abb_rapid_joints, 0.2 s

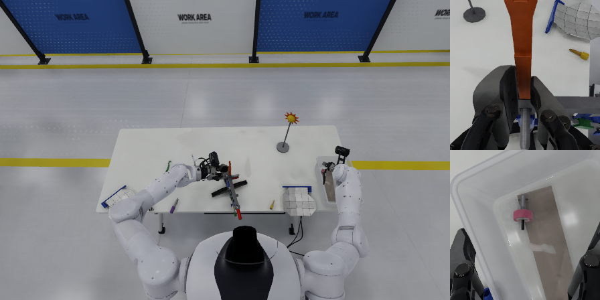R joints -46 -49 75 -57 -42 9 49, 595 -534 118, 63 -12 -76, -32 -94 -12, 103. L joints 12 -46 3 -77 31 -36 12, 508 51 226, 25 -93 -28, -97 -26 1, 12. Camera -94 26 1335, 55 3 -84, 2 -100 -3
T_ROB_R: MoveAbsJ [-45.6,-49.5,75.2,-56.5,-41.5,8.5,48.6], vmax, fine, tool0;
T_ROB_R: g_MoveTo 103.0;
T_ROB_L: MoveAbsJ [11.7,-45.7,3.3,-77.0,30.6,-35.6,11.6], vmax, fine, tool0;
T_ROB_L: g_MoveTo 11.5;

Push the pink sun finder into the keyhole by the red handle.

T_ROB_R: MoveAbsJ [-45.1,-50.2,74.8,-53.1,-42.7,7.2,45.4], vmax, fine, tool0;
T_ROB_R: g_MoveTo 104.1;
T_ROB_L: g_MoveTo 0.0;
